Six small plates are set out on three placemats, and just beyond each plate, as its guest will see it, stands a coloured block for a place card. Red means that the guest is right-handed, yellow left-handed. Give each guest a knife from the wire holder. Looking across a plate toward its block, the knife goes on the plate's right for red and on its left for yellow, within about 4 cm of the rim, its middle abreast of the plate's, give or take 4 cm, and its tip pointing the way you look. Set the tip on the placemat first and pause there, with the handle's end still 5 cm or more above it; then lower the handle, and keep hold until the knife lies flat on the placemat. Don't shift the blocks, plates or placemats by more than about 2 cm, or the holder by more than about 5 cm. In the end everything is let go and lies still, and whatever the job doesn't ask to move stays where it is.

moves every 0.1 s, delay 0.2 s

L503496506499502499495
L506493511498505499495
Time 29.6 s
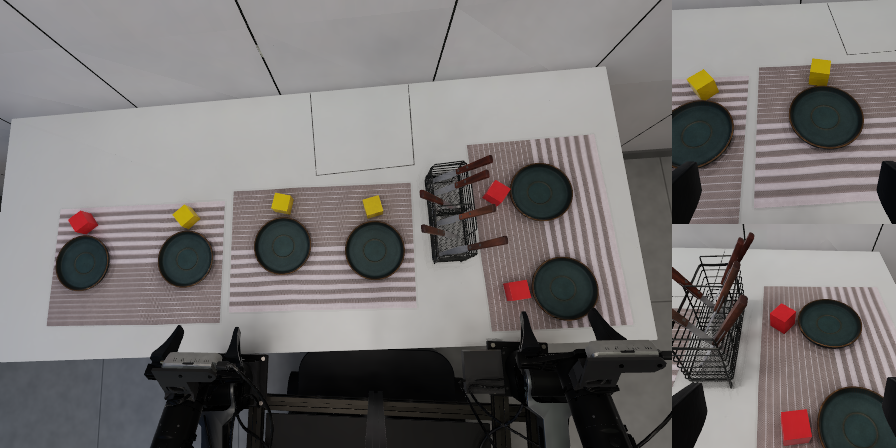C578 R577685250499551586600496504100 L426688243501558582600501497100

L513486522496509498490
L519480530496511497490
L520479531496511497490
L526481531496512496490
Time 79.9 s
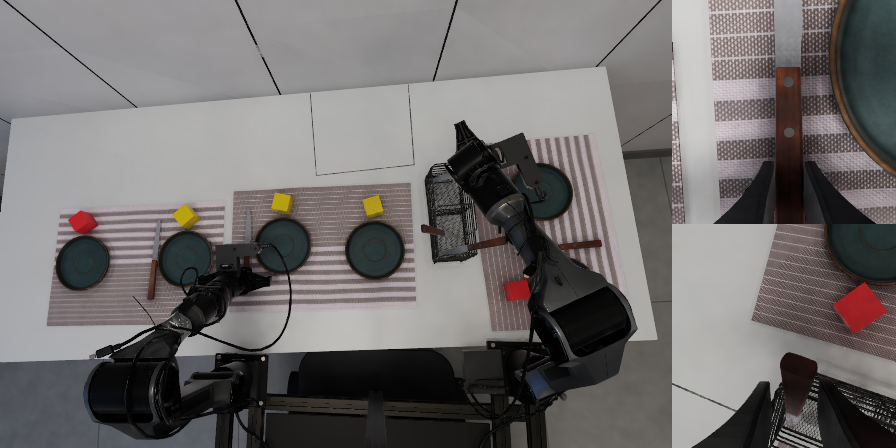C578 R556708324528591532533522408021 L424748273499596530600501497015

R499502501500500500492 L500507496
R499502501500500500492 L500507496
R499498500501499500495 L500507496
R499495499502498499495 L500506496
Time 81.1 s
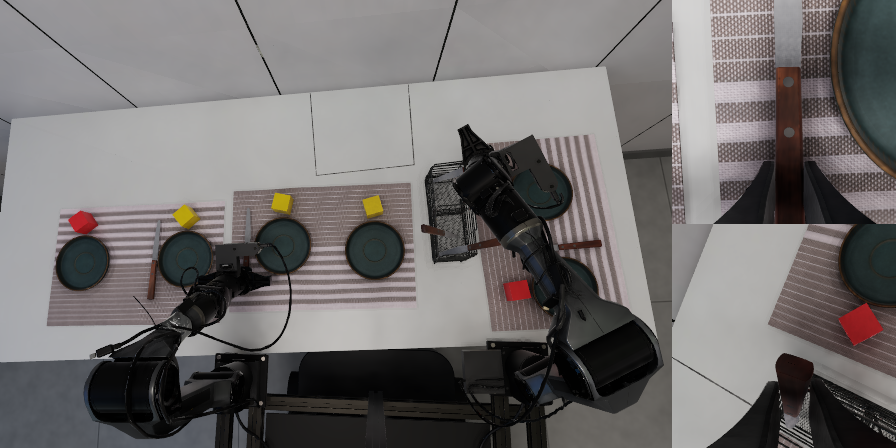C578 R557693320527584547548531418016 L423748273499595530600502498015

R500465492511487494500 L500507495
R500465492510487494500 L500507495
R500468493510488495500 L500507495
R500472494509490495500 L500507495
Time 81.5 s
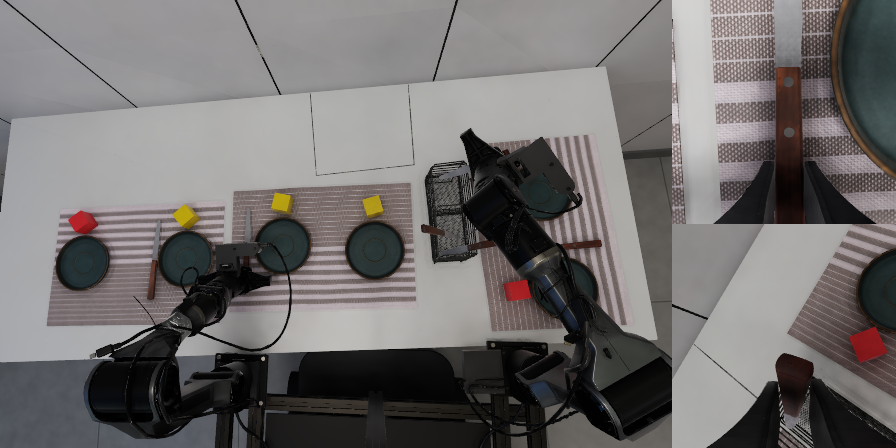C578 R557683317525577558559536427016 L423748273499595530600502498015

R499476495508491495500 L500506495
R499479496507492496500 L500506495
R499482496506493497500 L500507495
R499485497505494497500 L500507495
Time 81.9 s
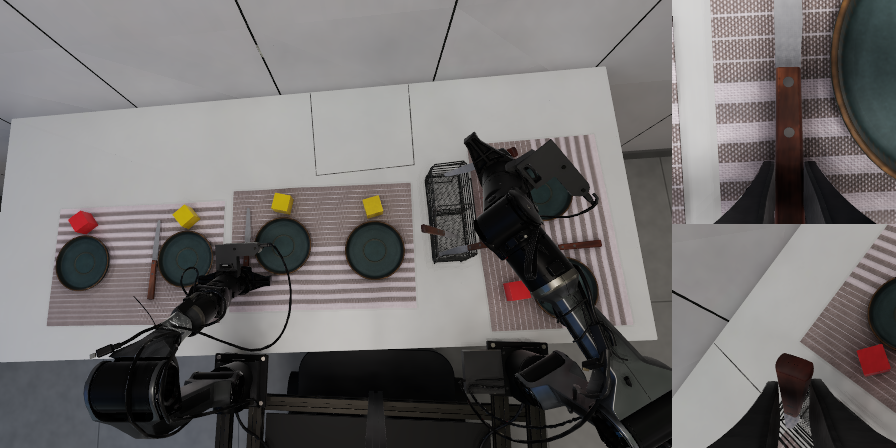C578 R558677315523573565565538435016 L423748273499595530600502498015

R499485497505494497500 L500507495
R499485497505494497500 L500507495
R499485497505494497500 L500507495
R499486497505495497500 L500507495
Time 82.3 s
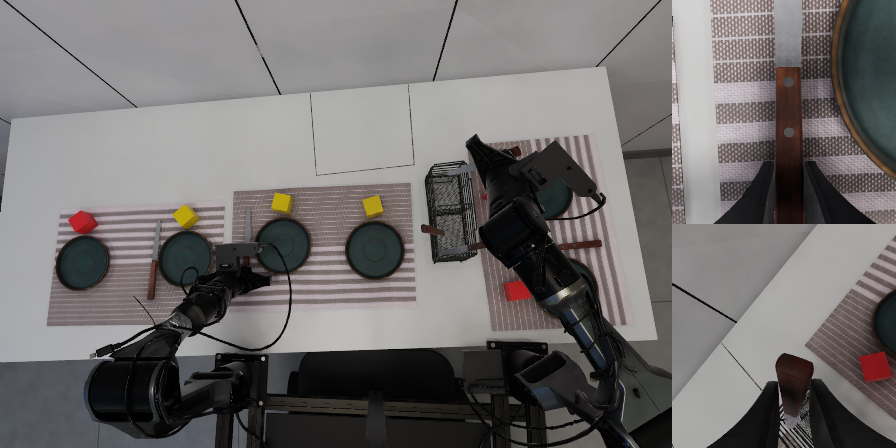C578 R558674315521570568568539438016 L423748273499595530600502498015

R498489498504495498500 L500507495
R498492499504496498500 L500507495
R498493500503497499500 L500507495
R498493499503497499500 L500506495
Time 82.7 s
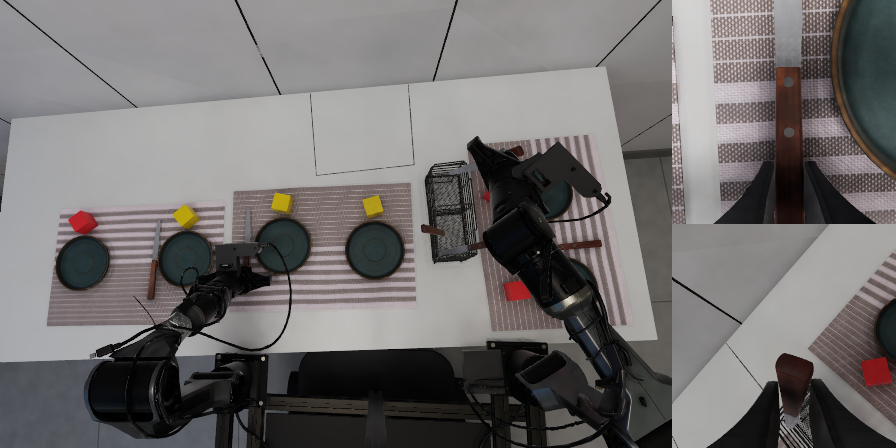C578 R558672314520569569570539441016 L423748273499595530600502498015

R499493499503497499500 L500506495
R499494500502498499500 L500507495
R499496500 L500507495
L500507495
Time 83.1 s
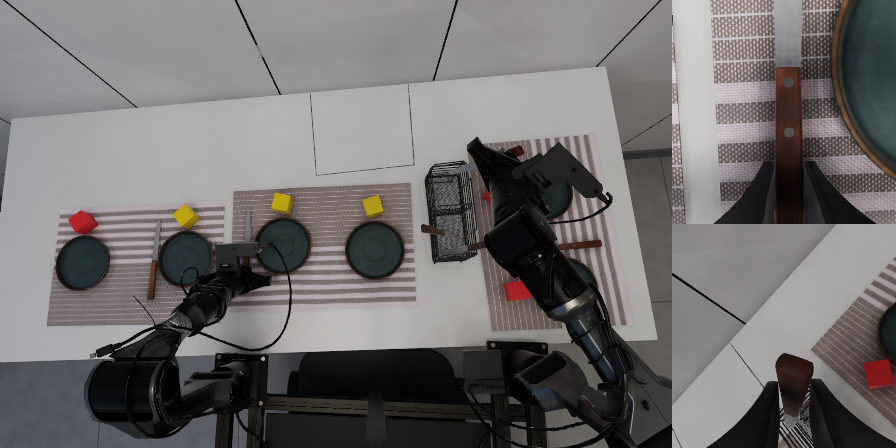C578 R558671314519568571571540442016 L423748273499595530600502498015

L500507495
L500507495
L500507495
L500507495
L500507495
R507499503500502501500 L500507495498500500514
R513498506500504501500 L500506495498500500506
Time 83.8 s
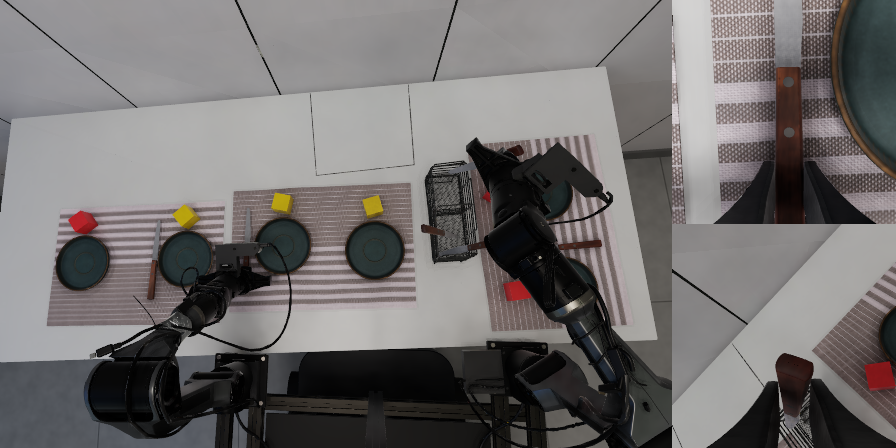C578 R557671314519567571572540443016 L423748273499595530600502498015

R524499512499508503500 L500504496
R533502517498511505500 L501504496
R531505517497511505500 L500504495
R530514517495510505500 L500500497
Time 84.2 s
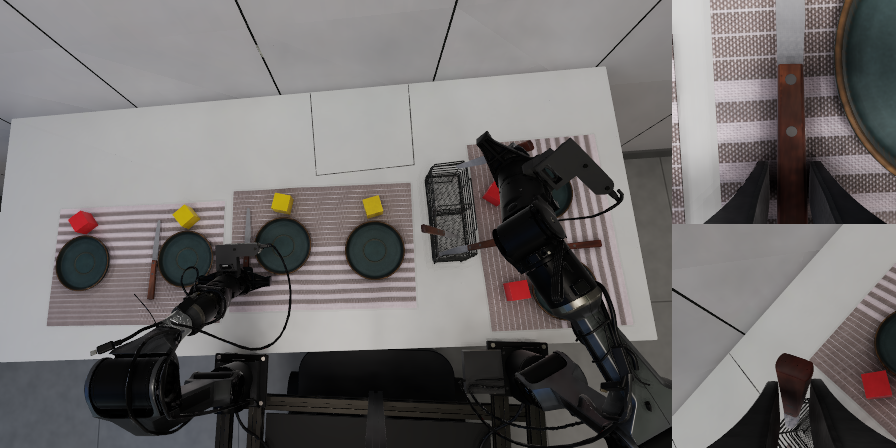C578 R564669317523567570567541438016 L423748273499595530600502498022

R531520518493509506500 L500496499499499500500
R533523518491509507500 L500493499500500500500
R530528517490507509500 L500486500
R528532516489506510500 L500479502
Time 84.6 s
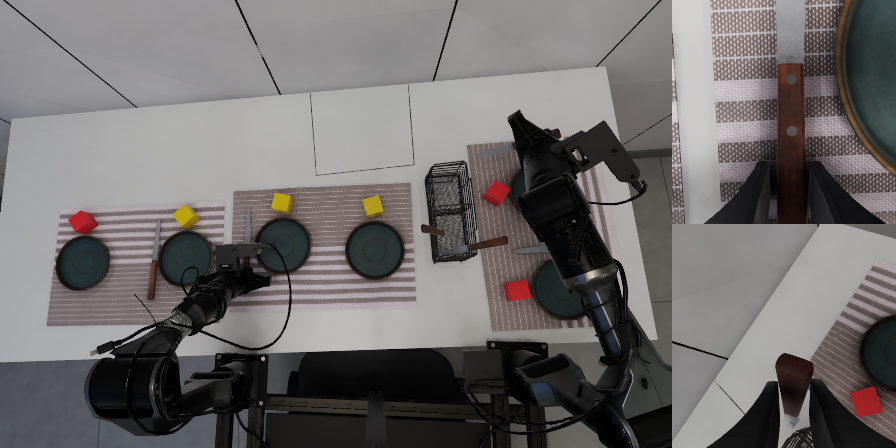C578 R576673322528573563558540428016 L423748272499596529600502498022

R525534515489505510500 L501475504
R523536515489505512500 L506471507502500499500
R522538514490504513500 L511469509503502498500
R521538513490504513500 L514468509503503498500
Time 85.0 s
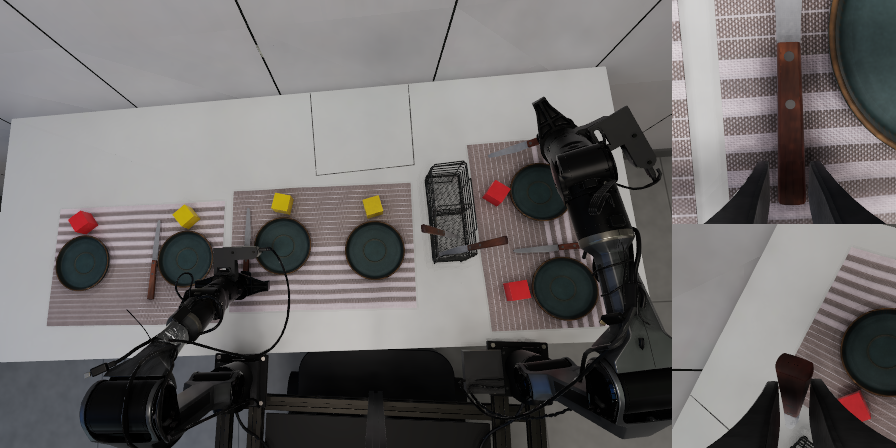C578 R585682327524582552549535420016 L423743270499597526600502496022

R521539513491504514500 L524471510502506497506
R521539513492505515500 L534473511501509495506
R522539513493505515500 L540474511500510494500
R521538512494506514500 L543475511501511494507
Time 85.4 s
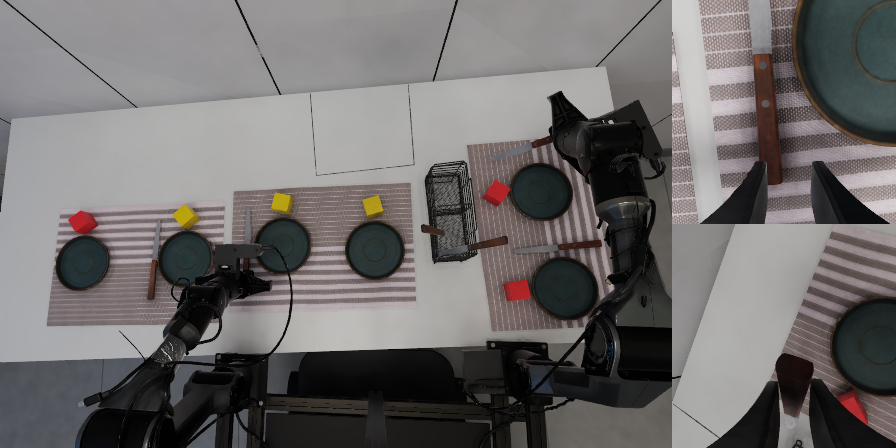C578 R593694331515590542541533415016 L429736271503597524599500490027

R521536512494506514500 L545476510501512494507
R521535512495507514500 L546477510501513494500
R516527508496505511500 L535481509502510495500
R515527506496506511500 L535482508501510495500
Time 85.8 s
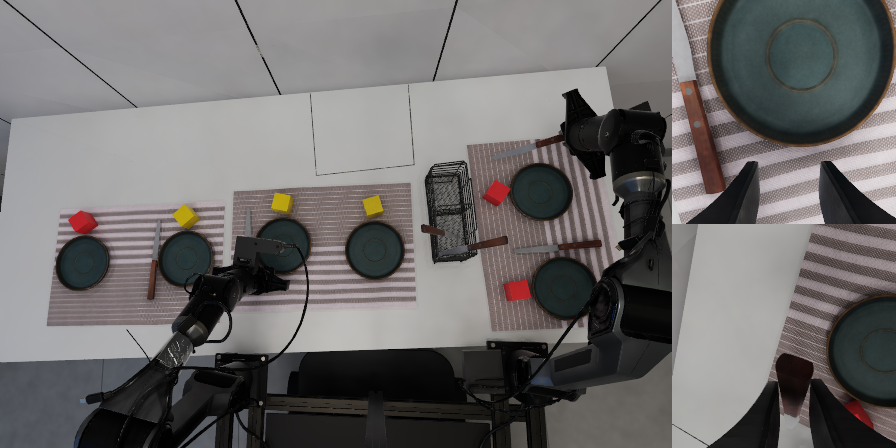C578 R600705336505593535531532411016 L443731272511597521597494476033

R516529506496506511500 L539481507501511495500
R520532507496508512500 L545479507501514494500
R515526505496506510500 L536482506502510495500
R511524503497505509500 L536482505502511495500
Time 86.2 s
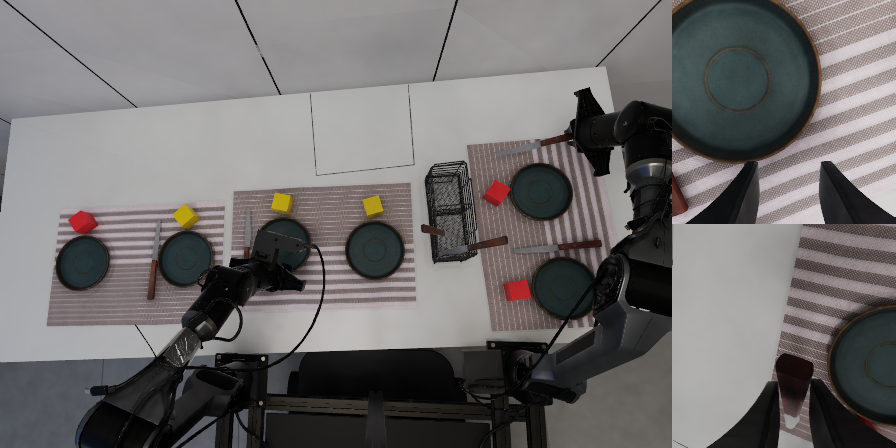C578 R607713338499595532523531408016 L454727274517597518593490464033

R508523502497505508500 L540481505502512495500
R509525503498505508500 L545478505502514495500
R507521502498504506500 L536481505502511495500
R504518501499503505500 L536480504503511495500
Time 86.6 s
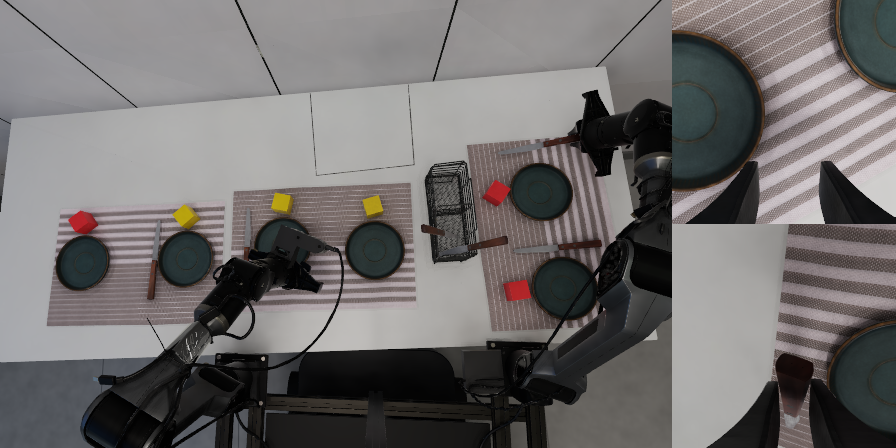C578 R610720339494595529516530406016 L465723274523596516586487451033

R501515502500502503500 L540479503503512495500
R500515502500502503500 L545476503503514495500
R500514501500502503500 L536480503503510495500
R499516499499502503500 L536479502503510495500
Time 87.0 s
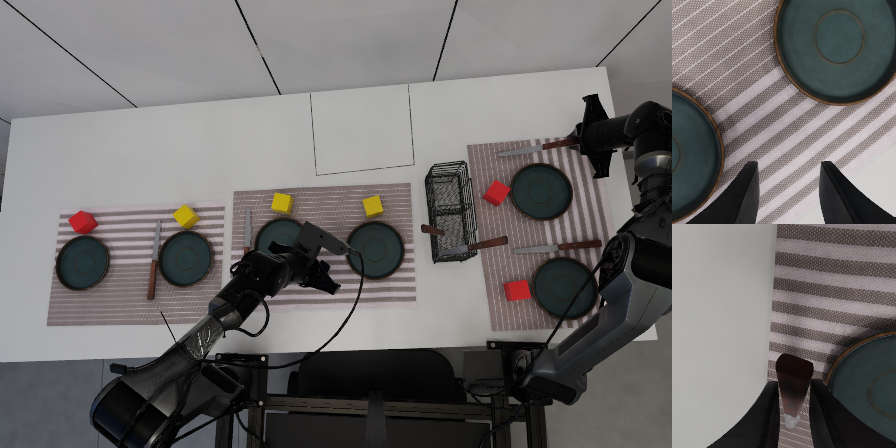C578 R612724340493595529515530406016 L476719275528595513578486440033

R499517499499502503500 L539478502504512494500
R500518499499502503500 L545475501504514494500
R499517498499502503500 L536478501504511494500
R499517497498502503500 L536478500504511494500
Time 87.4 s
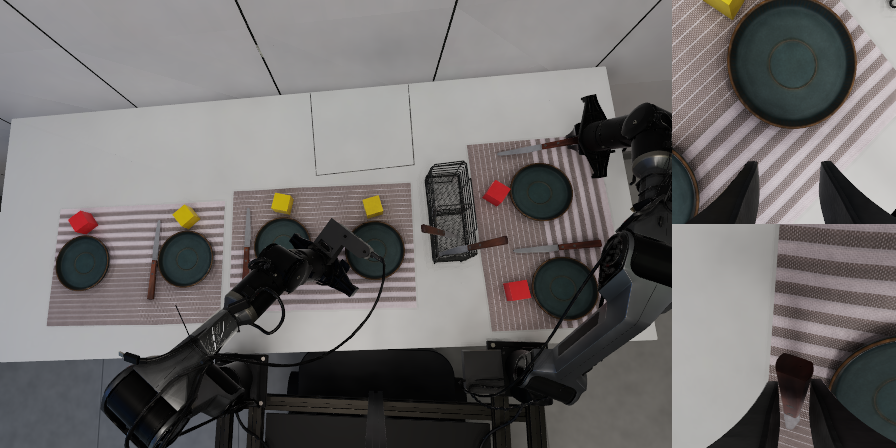C578 R612726341493595530515531406016 L487715275532594511569485429033

R499517497498502503500 L539477500504512494500
R499517496498502503500 L546474500505514493500
R498516496498502503500 L536477500504511494500
R498515496498501503500 L536477499504511494500
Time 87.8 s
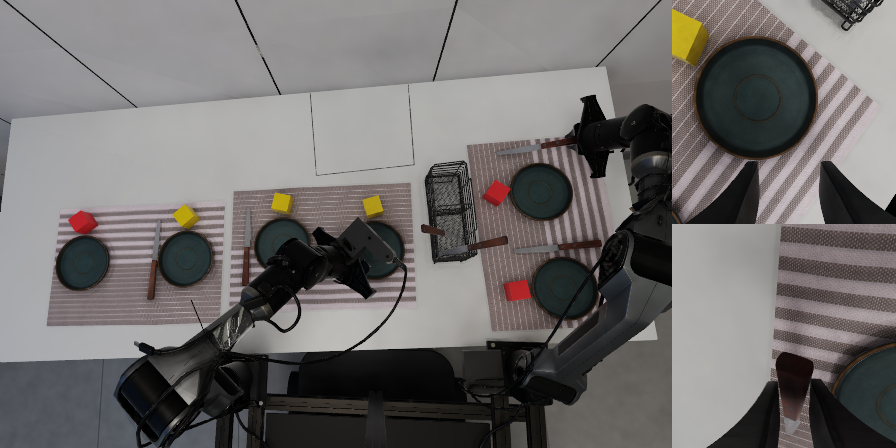C578 R612727341493595531515531406016 L498710275537592510558485420033

R498515496497501503500 L539476499504512494500
R498514496497501503500 L546474499505513493500
R498513496498502503500 L536477499504510493500
R498510496498501503500 L536478499505510493500
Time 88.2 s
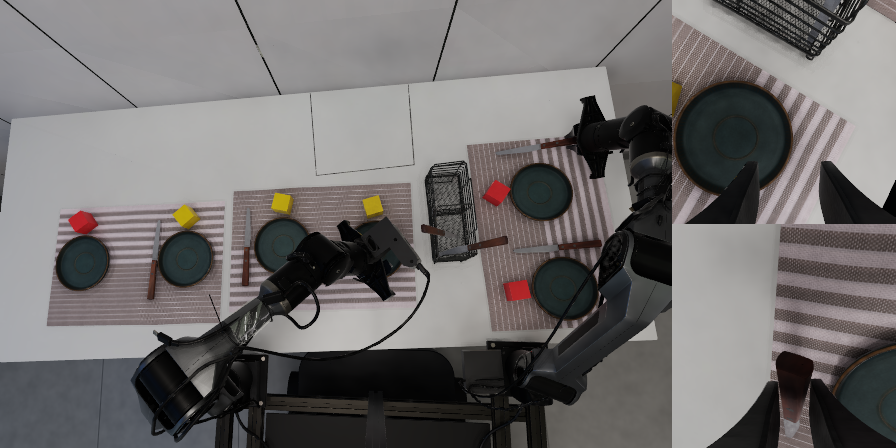C578 R612728341493595530514531406016 L510706276541591508547486413033

R499507497 L540477499505512492500
R500503498 L546475499506514491500
L536478499505510493500
L536479500505510493500
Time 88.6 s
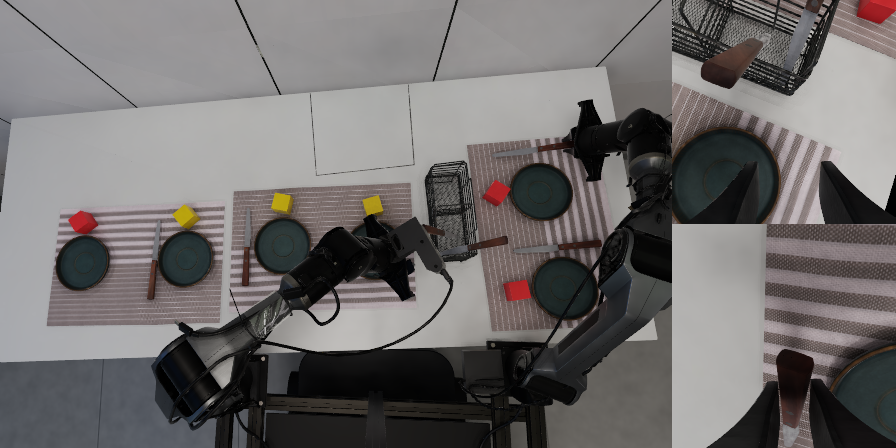C578 R612731340491595529512530405016 L521703276546588506535488407033

L540479502505511492500
L546478504506513491500
L536480502505510492500
L533482502505509492500
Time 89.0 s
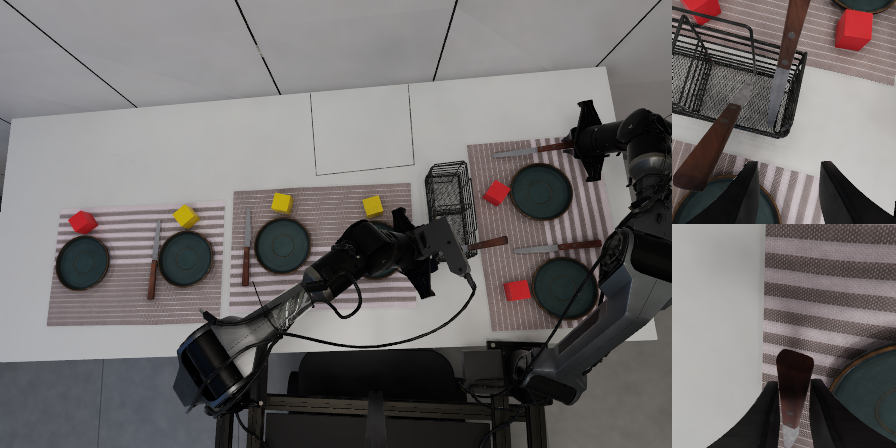C578 R611731340491595529512530405016 L533700278551586504523491403033

L531484503505508492500
L531484504505508492500
L527485503505506493500
L523484502504505494500
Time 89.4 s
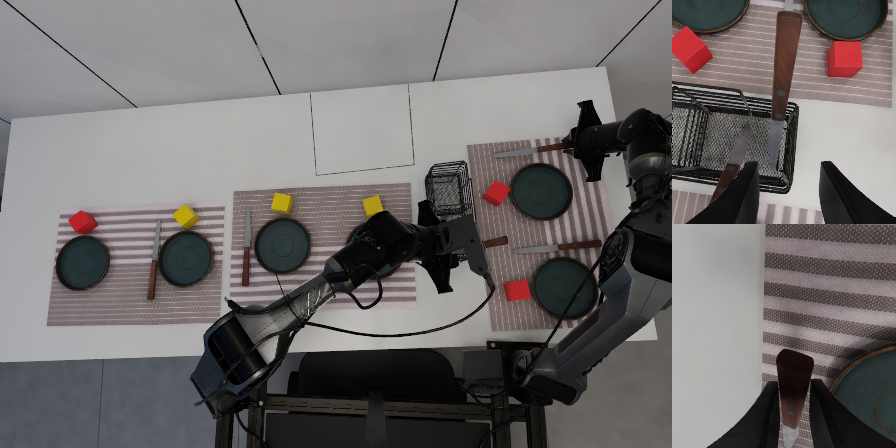C578 R611731340491595529513530405016 L542700280555583503513495401033

L519484501503504494500
L516485501503504494500
L514485501503504494500
L514485501503503494500
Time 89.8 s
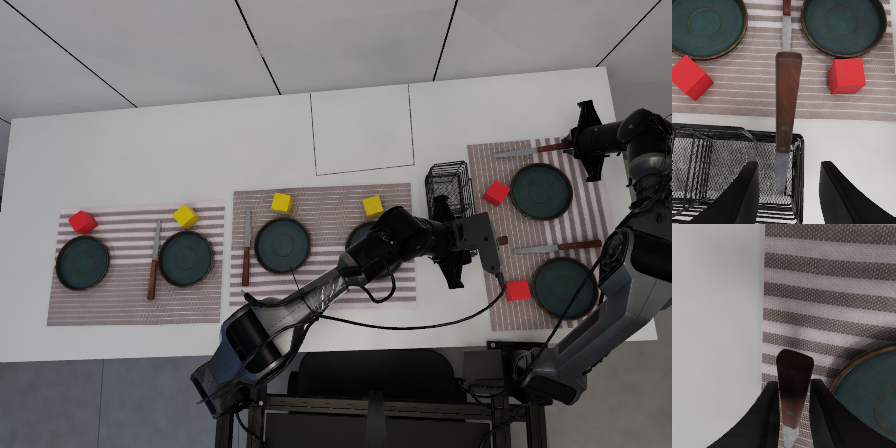C578 R612731340491595529513530405016 L547700281558582503509497400033

L514484502503503494500
L514484502503503494500
L513484501502502495500
L509484499501501496500
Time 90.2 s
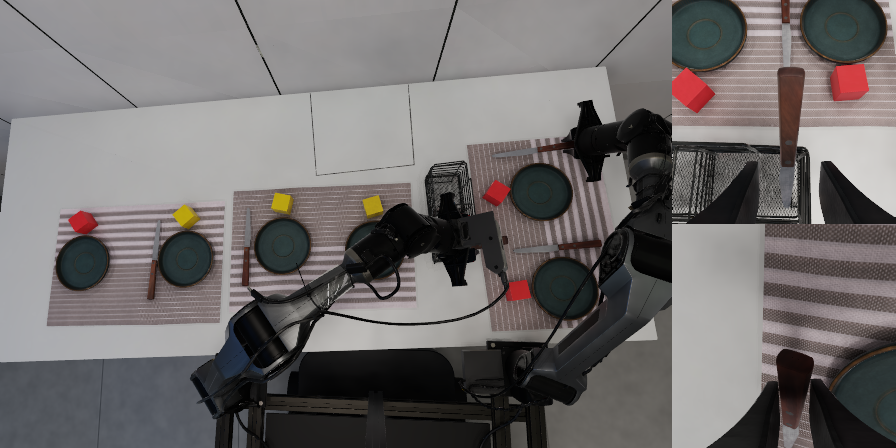C578 R612731340491595529513530405016 L550701282559581503506499400033

L507484498501501496500
L506484498501501496500
L506484498501500496500
L505484498501500496500
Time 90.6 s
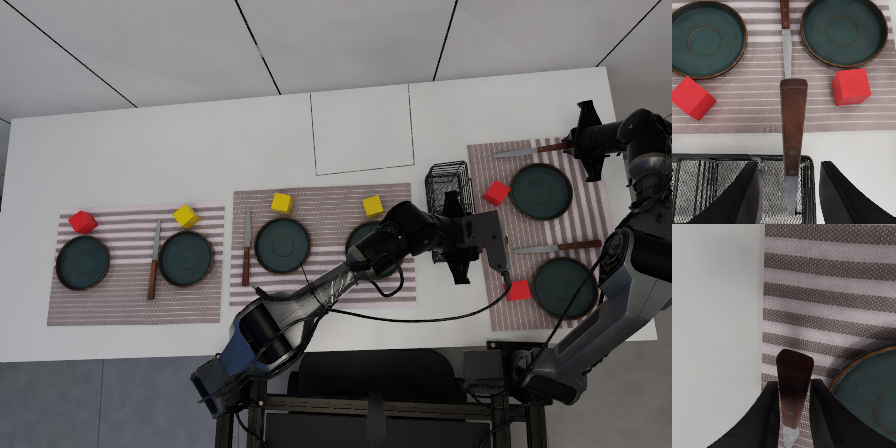C578 R612731340491595529513530405016 L551701283559580503505500400033

L504487498501500496500
L503489499501500497500
L502491500
L501493501
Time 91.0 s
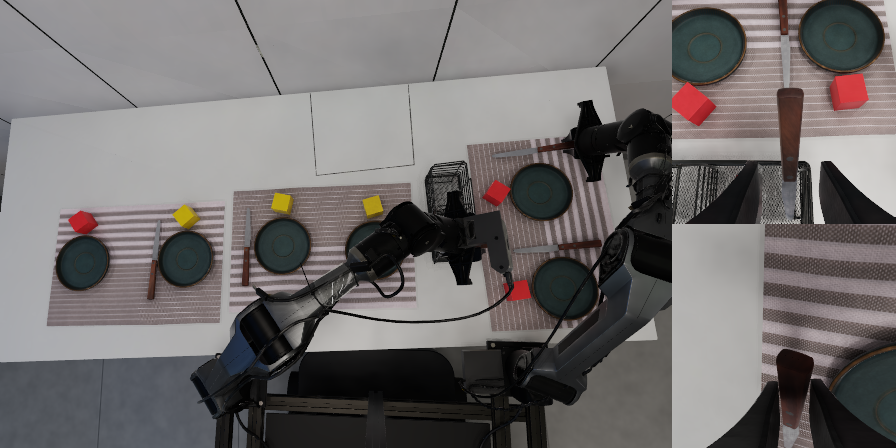C578 R612731340491595529513530405016 L552699282561579502504500400033

L501495501
L501498501
hold
hold
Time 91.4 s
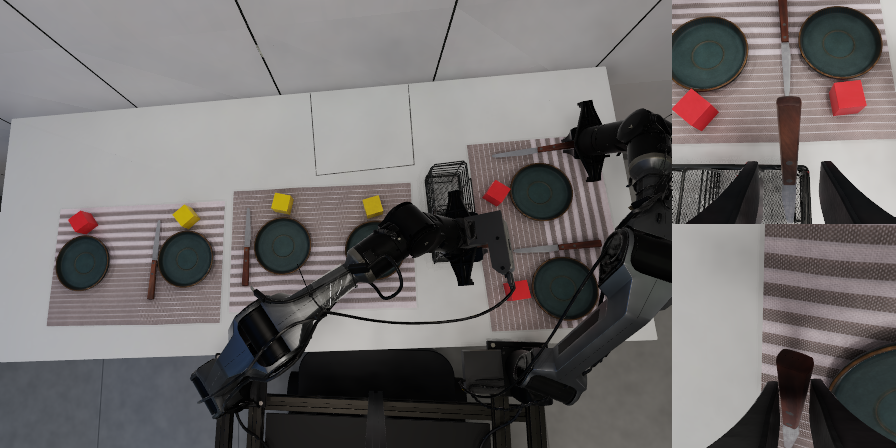C578 R612731340491595529513530405016 L552697282562578503504501400033

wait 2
R501503500500501501500 L503504500
R503506500500501503500 L506507500
R506515501500501506500 L511513500
R508522501500501510500 L516520500
R509528503500501512500 L516523500
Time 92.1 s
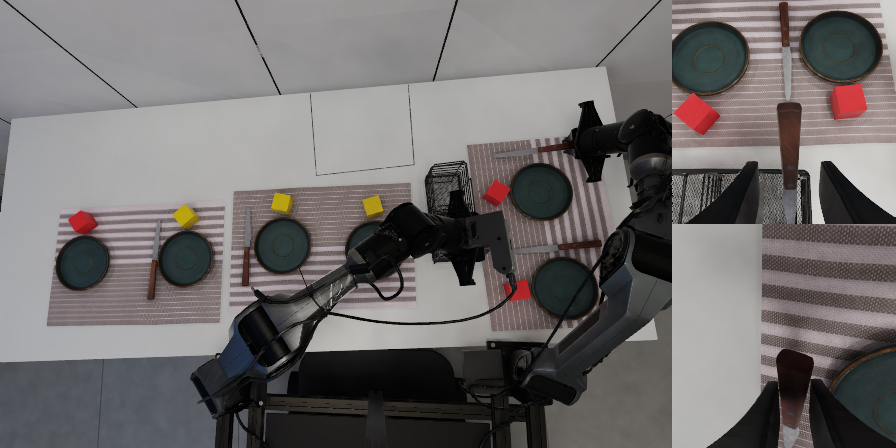C578 R612732340489595529510530405016 L554697282563578504504502400033

R508530503501500514500 L515523501498500501500
R506527503501500512500 L510517502
R504525503501500511500 L507513502
R502519504501499507500 L504509501
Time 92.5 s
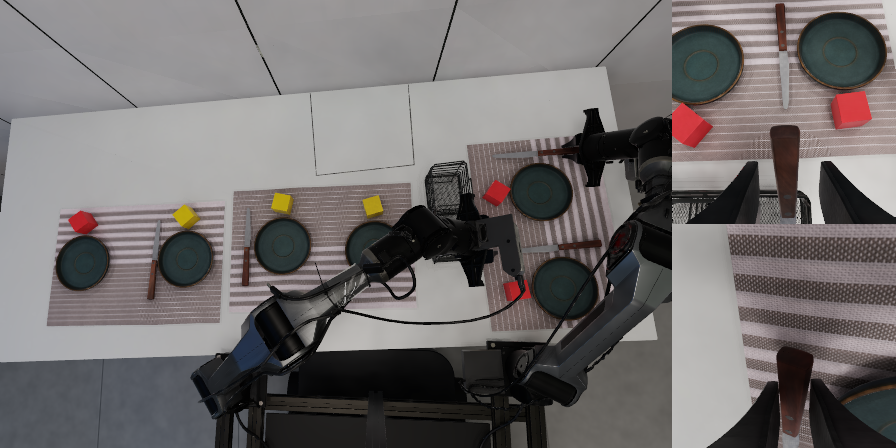C578 R615742340475592529503530405016 L559703282563578503503501400033

R502514504501499504500 L502506500
R501511503 L501505500499499501495
R500510503 L501506501499499501495
R500511502 L500505501499499501490
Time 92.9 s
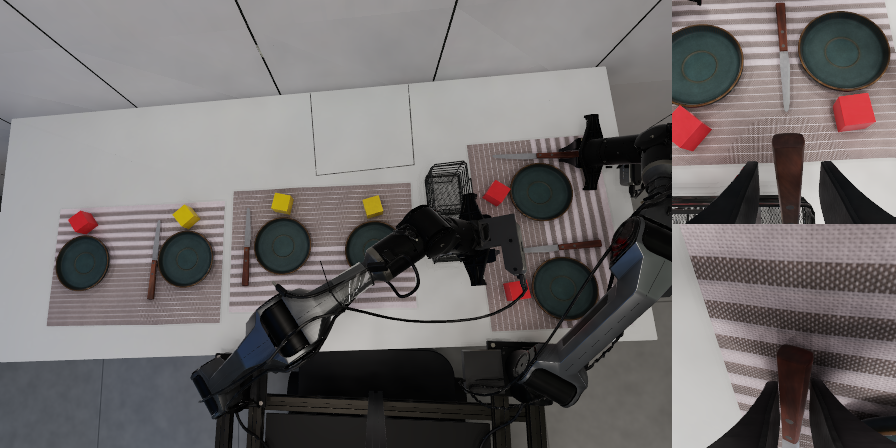C578 R616746340469591529501531405016 L559703282563578503503501400032

R500511502 L500506501499499501490
R500511501 L500506501499499501490
R500511501 L500504501499499501490
R500511501 L500502501500500500491
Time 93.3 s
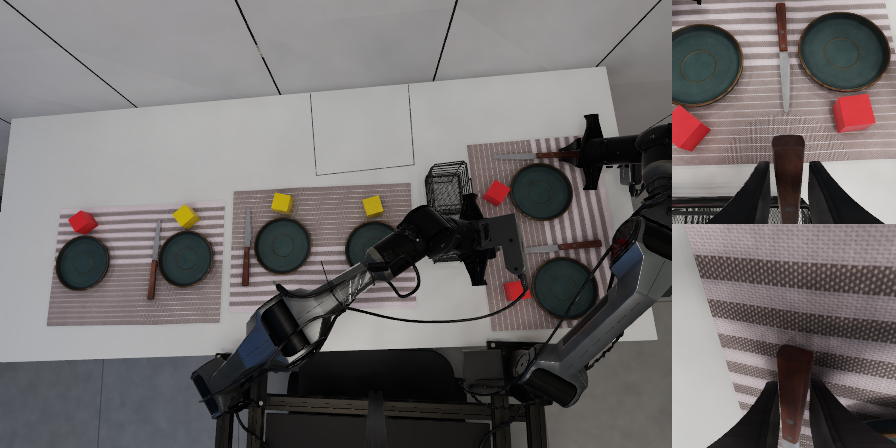C578 R616746340469590529502532405016 L560704282563578503504501400018

R500511501 L499501501500500500492
R500511501 L499497501501500500495
R500510500 L499494501501499499495
R499510499 L500483501501498497505
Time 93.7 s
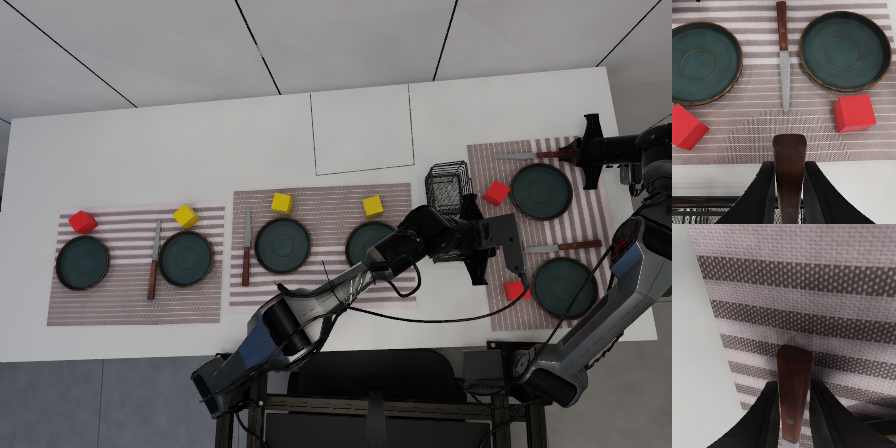C578 R616746341468590530501532405016 L560704282563578503504500400015

R499510499 L501472501502498496500
R499510499 L501459501503497494500
R499509499 L500448501504497492500
R499509499 L499457500503498493500
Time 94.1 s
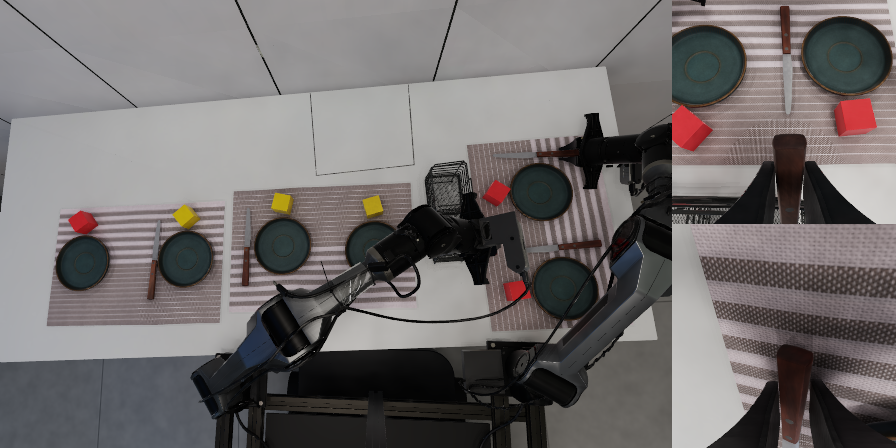C578 R616746341468590530501532405016 L560700283564576505507501400015

R499509499 L497457500503498494500
R499509499 L496457499502497494500
R499509499 L496458499502497494500
R499509499 L495459499502498494500
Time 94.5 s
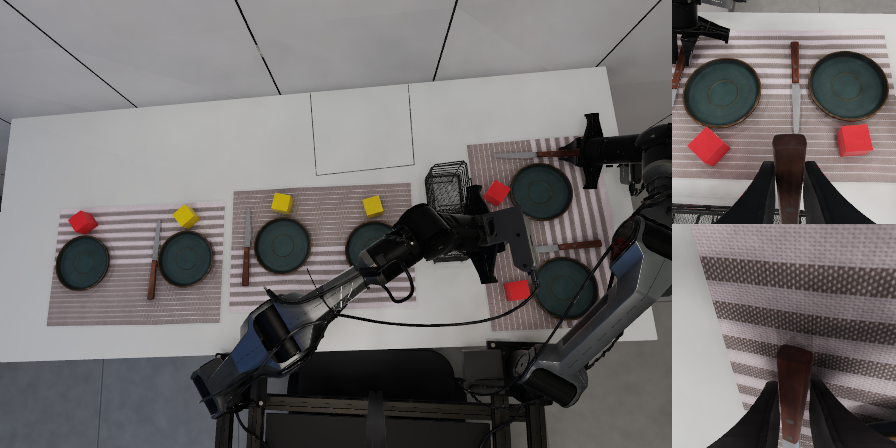C578 R616746341468590530501532405016 L561688284569571510510504401015

R500509499 L495463499502498495500
R499509499 L495469498502498496500
R499509499 L495473499502499496500
R499509498 L495477498502499497500
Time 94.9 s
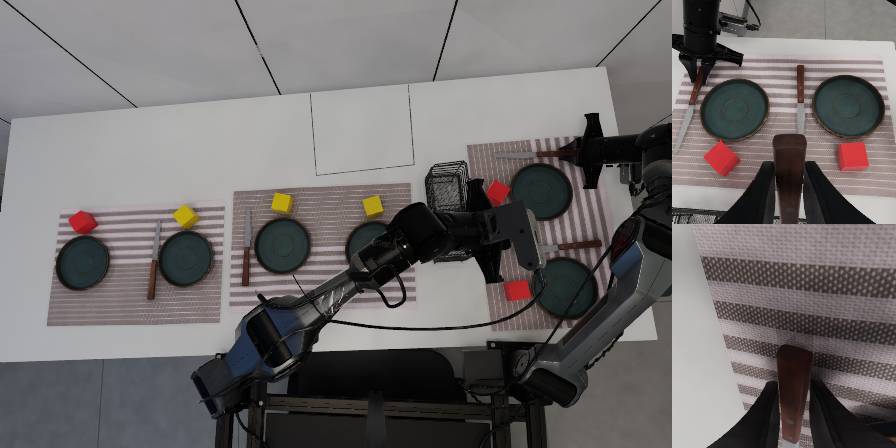C578 R616746341468590530501532405016 L560678284573567513513505401015

R499509498 L496480498502499497500
R499509499 L496481499501499497500
R499509499 L496481499501500497500
R499509498 L496481499501500497500
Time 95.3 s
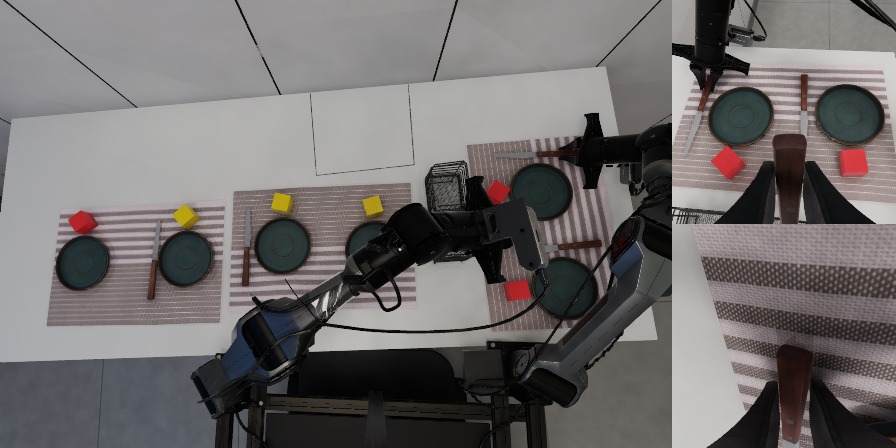C578 R616746341468590530501532405016 L559674284574566514514506401015

R499509498 L496481499
R499509498 L496483499501499498500
R499509498 L496486499
R499509498 L496490499
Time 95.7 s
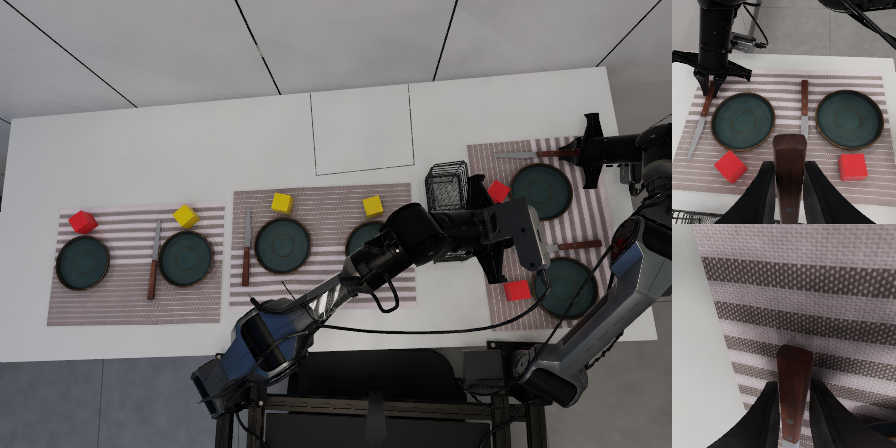C578 R616746341468590530501532405016 L559671284575564515514506401015

R499509498 L497491499
R499509498 L497491499
R499509498 L497493499
R499509498 L498495499
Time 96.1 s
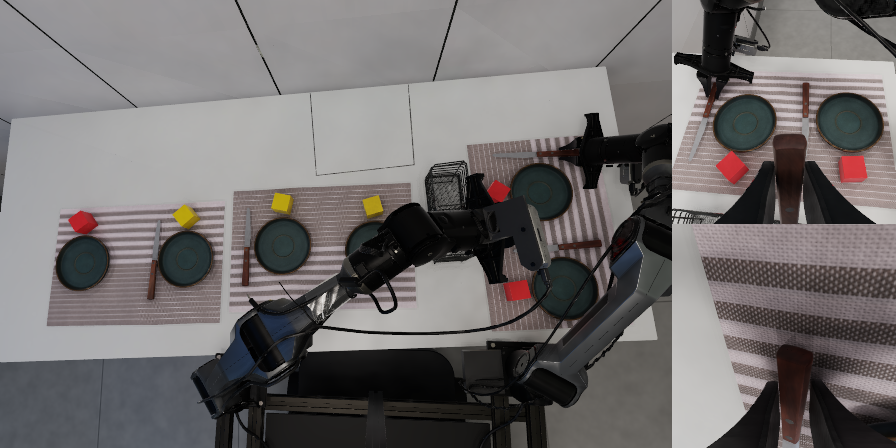C578 R616746341468590530501532405016 L559670284575564516515506401015

R499509498 L499498499
R499509498
R499509498 L500502500
R499509498 L500502500
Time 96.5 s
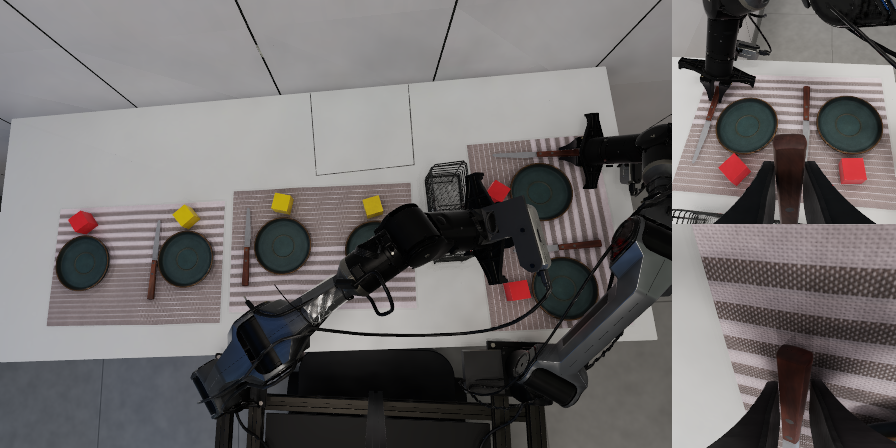C578 R616746341468590530501532405016 L558668284576563516515507401015

R499509498
R499509498
R499509498
R499509498
R499509498
R499509498
R499509498499500500514 L496499506499497500500
R499509498499500500506 L492497513498495499500
R499510497 L483493524497490499500
R499511495497499500500 L477489532497486498500
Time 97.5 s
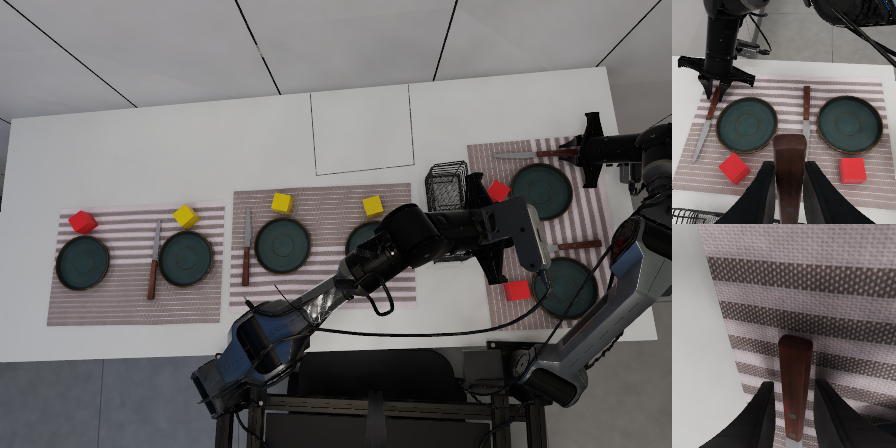C578 R616746342468589532500534406025 L558668284576563517517506402015

R499510495497499500500 L475488535497485498500
R499505496 L473488535497484497500
R499500496498500500500 L472489535497484497500
R499495497 L471489536497484497500
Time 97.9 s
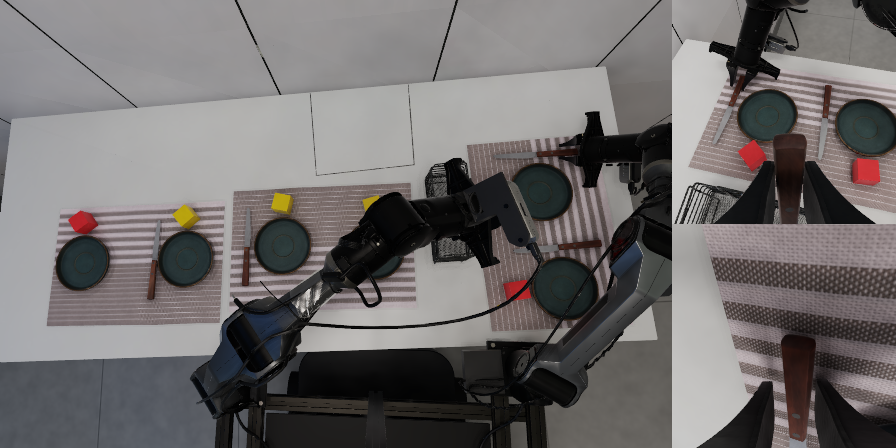C578 R616746342468589532501534406022 L550665294573563525532502405015

R500489496 L470490536497483497500
R500482495 L469491536496483497500
R501477495 L469492534496483497500
R498469493 L467493534496483497500
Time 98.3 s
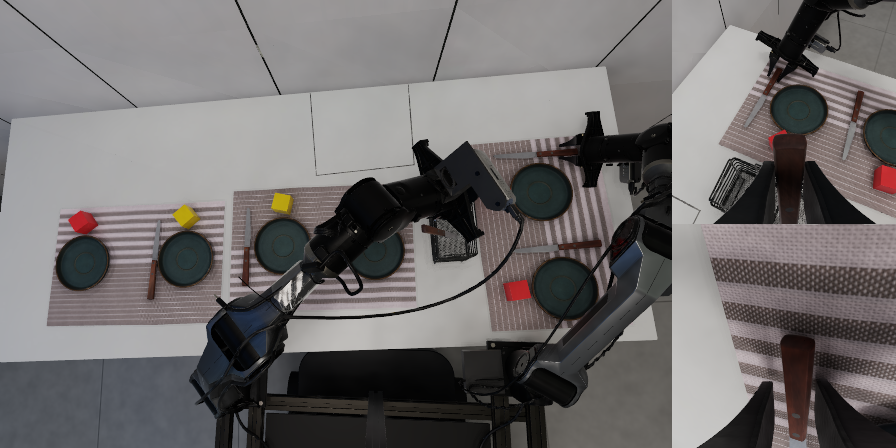C578 R616746342468590531500533406022 L541663304569563535548497412015

R495461492500500500500 L465495533496483497500
R493456492 L466496530496484497500
R483458488499500502507 L465496530496484497500
R473461483498500503507 L465496530496484497500
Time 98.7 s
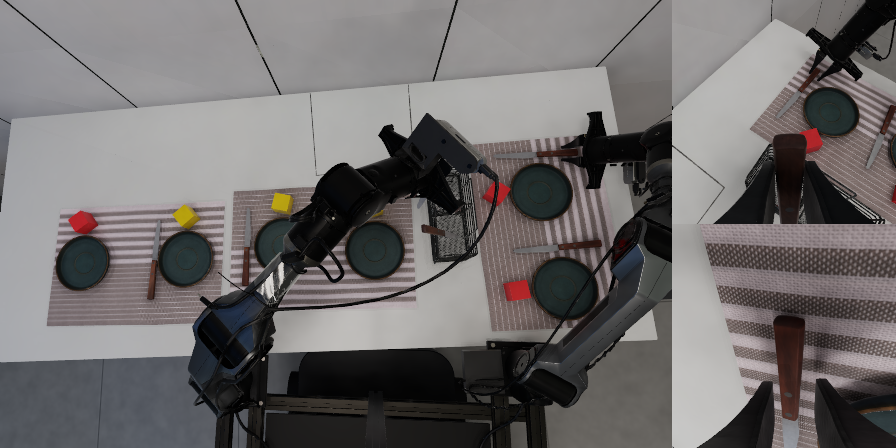C578 R615740339468590529501531405022 L530662314563564544563491423015

R468464481497500504500 L465497529496484497500
R464466481497499503506 L465499526496484497500
R462467480497499503506 L464501524496484498500
R461467479497499503500 L464502524496485498500
